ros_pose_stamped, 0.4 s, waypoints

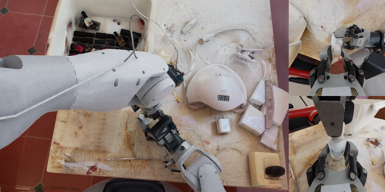R 377 8 50, 68 73 -11, 73 -68 0, 47. L 373 7 113, 0 0 -100, -71 -70 0, 28. Camera 169 -5 853, 32 3 -95, 8 -100 0
right_pose: {position: {x: 0.3770, y: 0.0080, z: 0.0498}, orientation: {x: -0.683, y: -0.295, z: -0.613, w: 0.267}}
right_gripper: {position: 0.0465}
left_pose: {position: {x: 0.3733, y: 0.0066, z: 0.1133}, orientation: {x: 0.923, y: -0.385, z: 0.001, w: 0.001}}
left_gripper: {position: 0.0278}

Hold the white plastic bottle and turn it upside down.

right_pose: {position: {x: 0.3770, y: 0.0080, z: 0.0499}, orientation: {x: -0.682, y: -0.296, z: -0.612, w: 0.268}}
right_gripper: {position: 0.0015}
left_pose: {position: {x: 0.3732, y: 0.0058, z: 0.1114}, orientation: {x: 0.791, y: -0.612, z: 0.001, w: -0.001}}
left_gripper: {position: 0.0000}
